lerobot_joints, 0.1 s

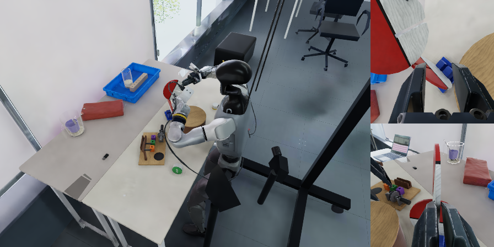R joints -29 -94 44 3 90 -16 48, 317 -191 200, 60 78 -17, 79 -62 -4, 5. L joints -73 41 -51 -25 -35 48 -25, 284 -83 177, 32 -79 -52, -85 1 -53, 25. Camera -102 813 966, 26 -66 -70, -93 -38 1
{"right_j1.pos": -29.3, "right_j2.pos": -94.2, "right_j3.pos": 43.8, "right_j4.pos": 2.6, "right_j5.pos": 90.4, "right_j6.pos": -15.8, "right_j7.pos": 48.2, "right_grip.pos": 6, "left_j1.pos": -73.5, "left_j2.pos": 40.8, "left_j3.pos": -50.7, "left_j4.pos": -25.1, "left_j5.pos": -34.9, "left_j6.pos": 47.6, "left_j7.pos": -25.1, "left_grip.pos": 30}

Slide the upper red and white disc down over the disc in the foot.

{"right_j1.pos": -29.9, "right_j2.pos": -97.8, "right_j3.pos": 42.0, "right_j4.pos": 2.4, "right_j5.pos": 94.1, "right_j6.pos": -15.8, "right_j7.pos": 49.2, "right_grip.pos": 0, "left_j1.pos": -73.5, "left_j2.pos": 40.8, "left_j3.pos": -50.7, "left_j4.pos": -25.1, "left_j5.pos": -34.9, "left_j6.pos": 47.6, "left_j7.pos": -25.1, "left_grip.pos": 31}
